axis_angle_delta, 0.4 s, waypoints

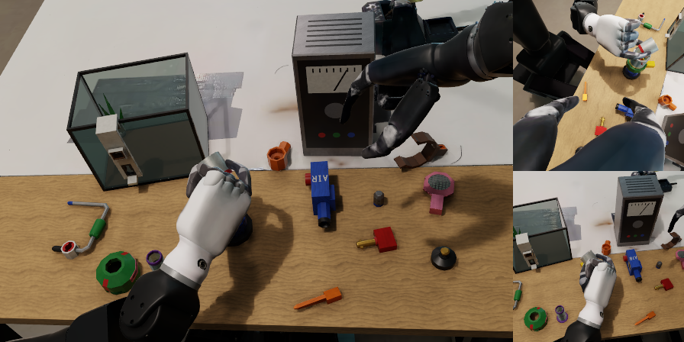R 430 -157 257, -36 60 -72, 87 49 -2, 52, tips -18 67 182, -20 141 190, -26 87 129, -44 91 126, -64 96 121. L 451 41 141, 88 39 -27, 47 -77 42, 35, tips 10 93 158, 9 157 163, 19 114 109, 37 109 105, 54 114 103. Camera 12 -189 710, 60 23 -76, 19 -97 -14

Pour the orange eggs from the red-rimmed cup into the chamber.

right position: 0.0 0.0 0.0; rotation: -0.81 -0.34 -0.49 0.1; gripper: 5.6; thumb: 0.0 0.1 0.0; index: 0.0 0.0 0.0
left position: 0.0 0.3 -0.2; rotation: 0.78 -0.57 0.26 1.7; gripper: 0.0; thumb: 0.0 0.0 0.0; ring: 0.0 0.0 0.0
